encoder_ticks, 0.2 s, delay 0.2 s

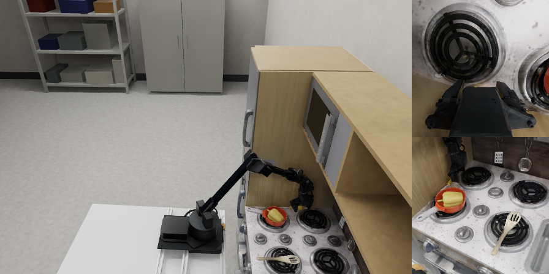R joints 24 43 -13 3 50 97, 405 188 39, 12 8 -99, -96 -26 -13, 51. Camera 36 -755 970, -3 85 -53, 100 4 0
2323,2532,1903,2081,2614,3153,51

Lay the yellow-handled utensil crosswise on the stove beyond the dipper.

2349,2554,1922,2081,2572,3142,52
